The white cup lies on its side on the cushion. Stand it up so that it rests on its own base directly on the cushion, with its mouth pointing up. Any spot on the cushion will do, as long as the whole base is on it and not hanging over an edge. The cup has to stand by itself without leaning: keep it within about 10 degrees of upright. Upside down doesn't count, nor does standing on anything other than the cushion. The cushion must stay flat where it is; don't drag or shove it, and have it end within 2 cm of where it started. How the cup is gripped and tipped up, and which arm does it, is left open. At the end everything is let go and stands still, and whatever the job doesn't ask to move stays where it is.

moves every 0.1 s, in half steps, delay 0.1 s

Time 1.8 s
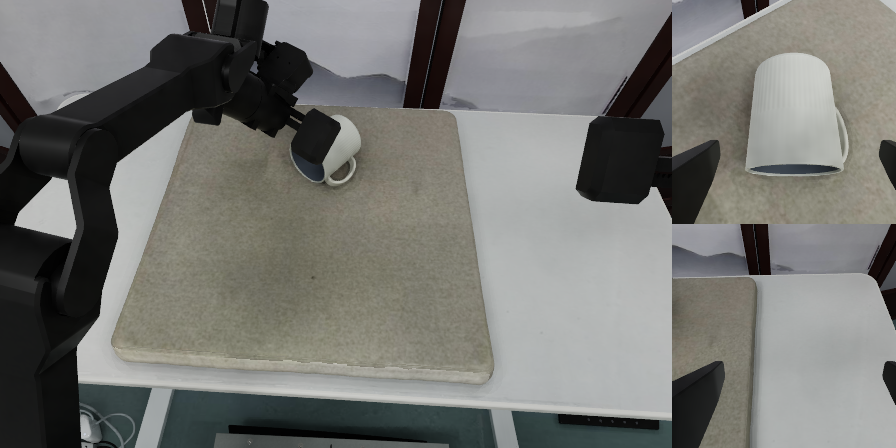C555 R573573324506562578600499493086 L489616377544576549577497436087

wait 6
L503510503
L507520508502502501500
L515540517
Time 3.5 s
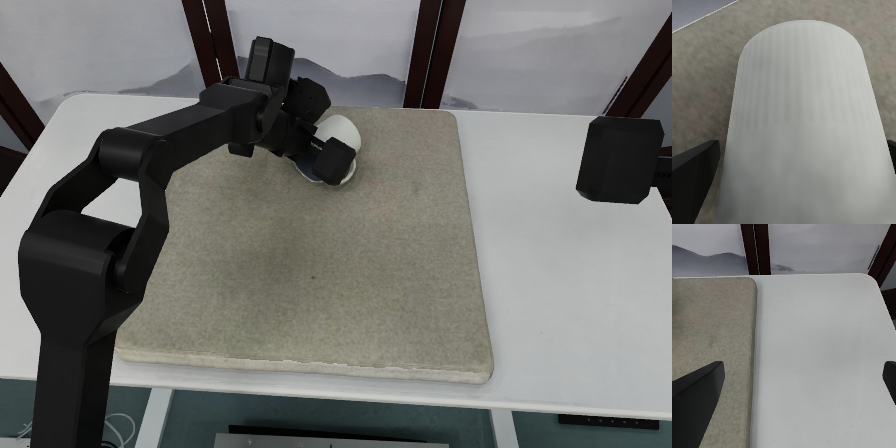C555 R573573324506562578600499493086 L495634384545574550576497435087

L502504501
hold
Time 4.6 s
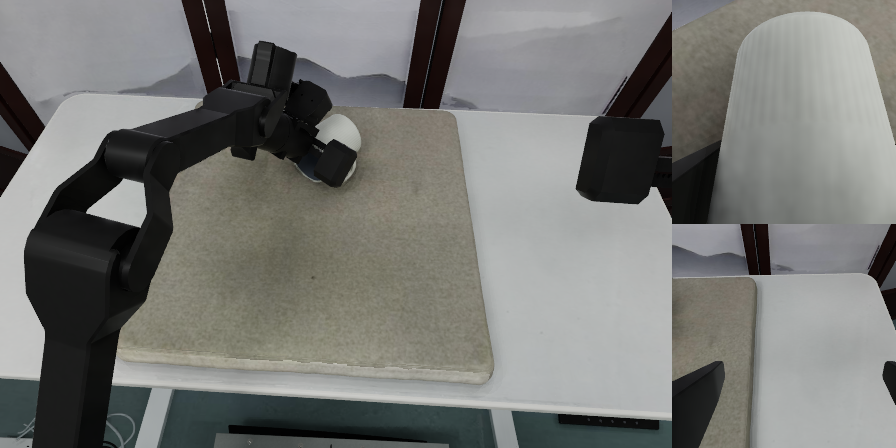C555 R573573324506562578600499493086 L495636385545574551576498436077

L503498500500500500506
L500502500
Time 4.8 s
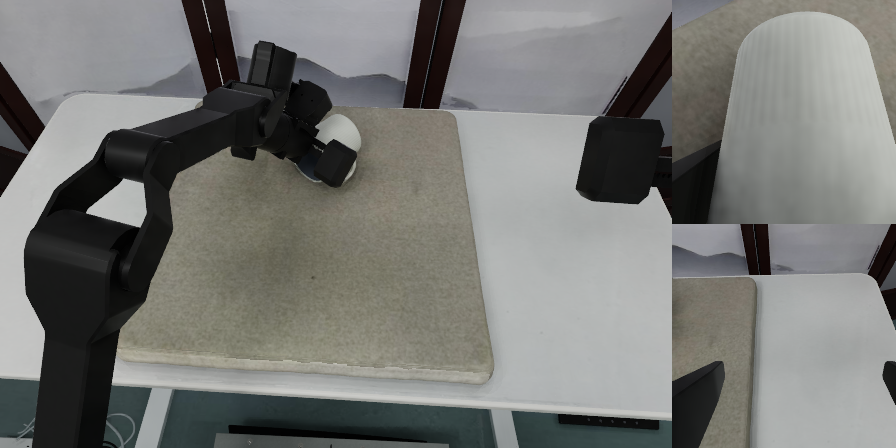C555 R573573324506562578600499493086 L495635385545574551576498436077

L500482503508510512500
L496464505515520523500
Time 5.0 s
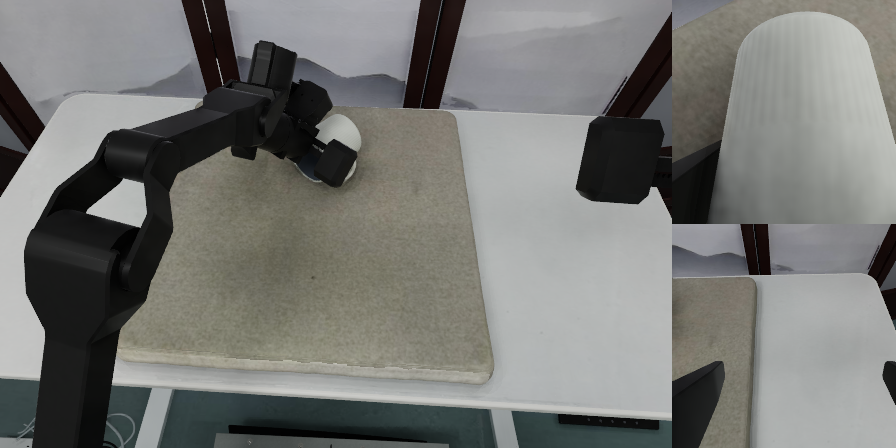C555 R573573324506562578600499493086 L495635385545574550576498435077

L496456505529540544500
L498458506540554558500
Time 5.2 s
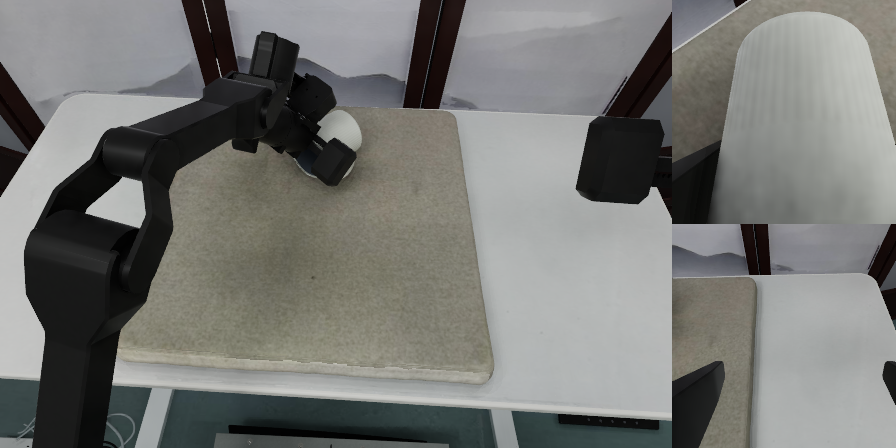C555 R573573324506562578600499493086 L495632385542575551569510428077

L497468503544562569500
L499476502541562570500
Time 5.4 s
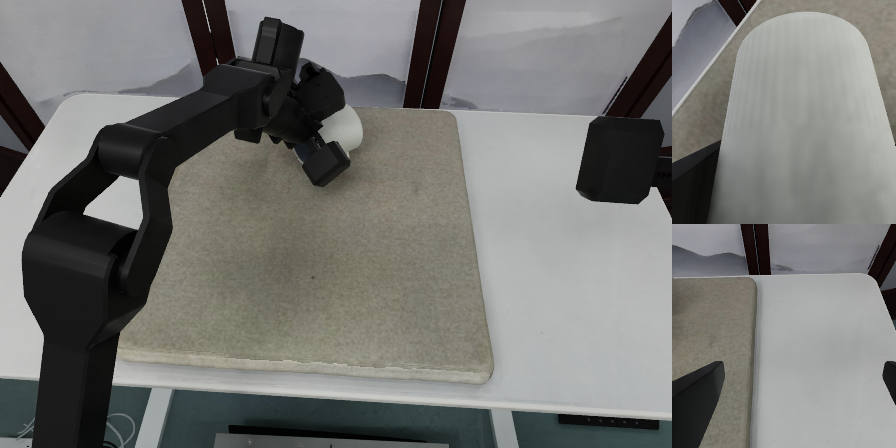C555 R573573324506562578600499493086 L495628386537576554548534419077

L499482502537562571500
L499484502536562573500
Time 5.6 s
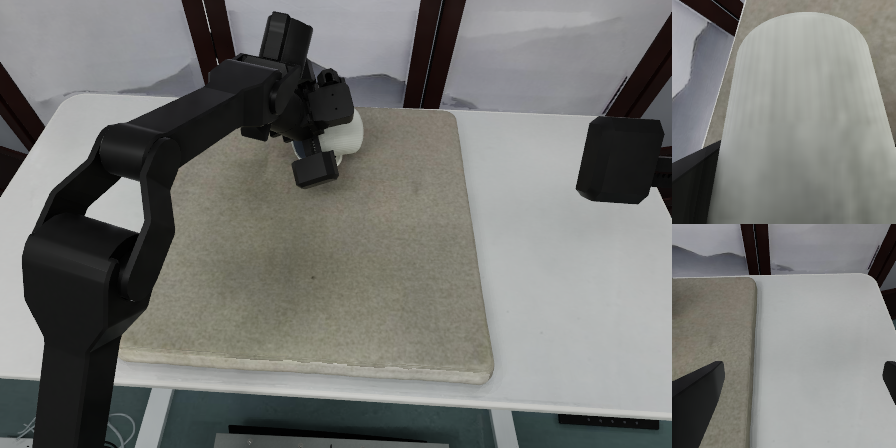C555 R573573324506562578600499493086 L495626386532576556518553417077

L502486501533564573500
L502488501532564575500
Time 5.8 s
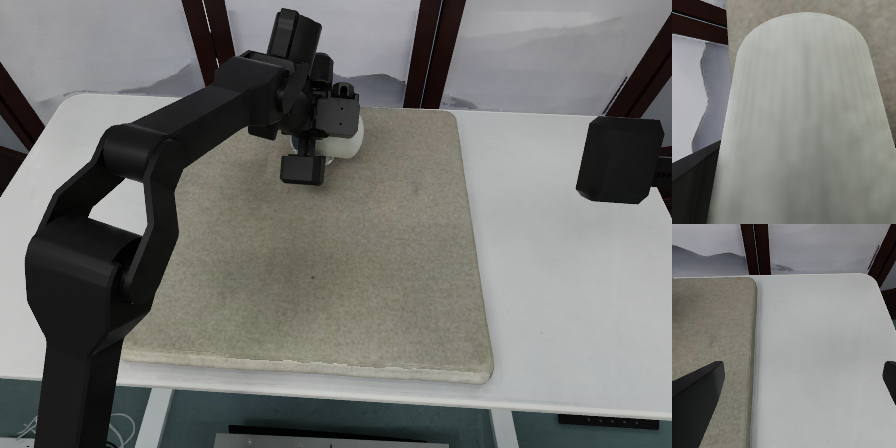C555 R573573324506562578600499493086 L495624387526577559485563424077

L500490500529562575500
L498494499525562577500
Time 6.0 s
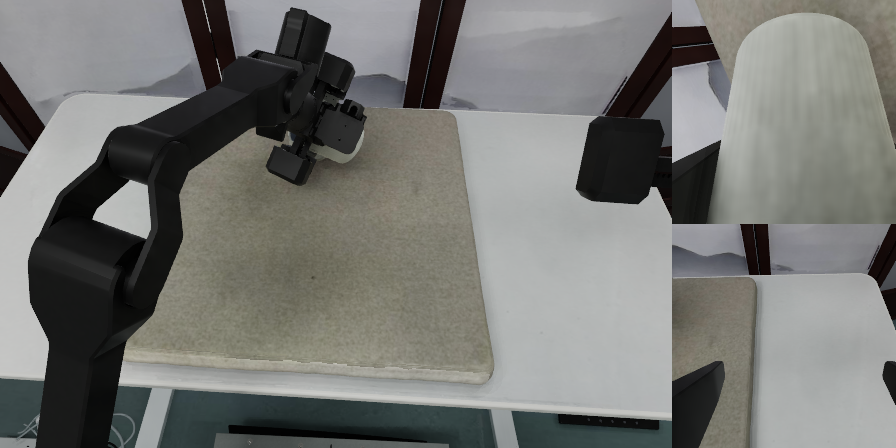C555 R573573324506562578600499493086 L495623387521576561453563438077

L498498499522562577500
L498498499521562579500
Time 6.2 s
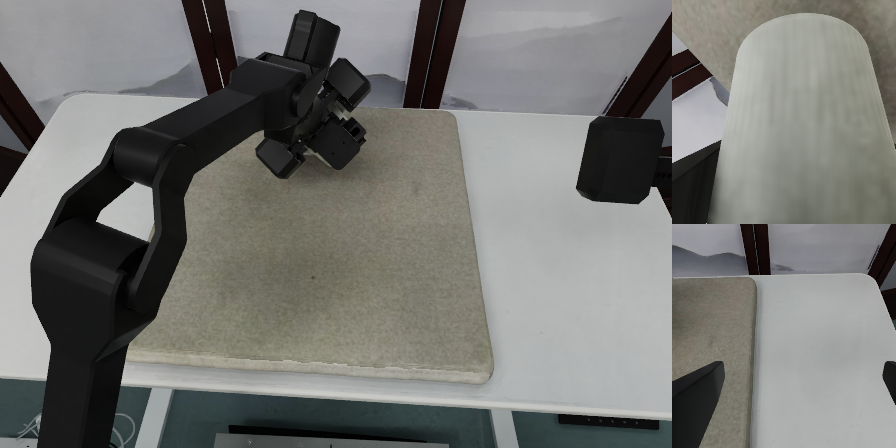C555 R573573324506562578600499493086 L495623387516576563426551457077

L500506497518558576500
L500512497515554574500
